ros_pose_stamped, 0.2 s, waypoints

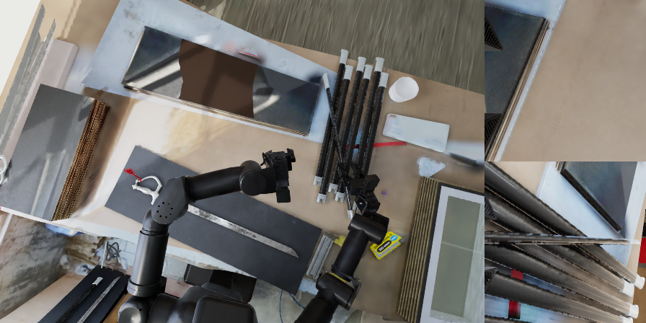R 688 -384 66, 73 35 -59, 43 -90 0, 45. L 607 -47 243, 42 -1 -91, -38 91 -18, 59. Camera 417 52 1190, 11 4 -99, 31 -95 0
right_pose: {position: {x: 0.6881, y: -0.3837, z: 0.0664}, orientation: {x: -0.869, y: -0.195, z: -0.443, w: 0.102}}
right_gripper: {position: 0.0449}
left_pose: {position: {x: 0.6066, y: -0.0466, z: 0.2428}, orientation: {x: -0.210, y: 0.953, z: -0.050, w: 0.212}}
left_gripper: {position: 0.0593}

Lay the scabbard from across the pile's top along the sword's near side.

right_pose: {position: {x: 0.6943, y: -0.3751, z: 0.0506}, orientation: {x: -0.868, y: -0.199, z: -0.443, w: 0.103}}
right_gripper: {position: 0.0369}
left_pose: {position: {x: 0.6067, y: -0.0468, z: 0.2429}, orientation: {x: -0.210, y: 0.953, z: -0.050, w: 0.212}}
left_gripper: {position: 0.0596}
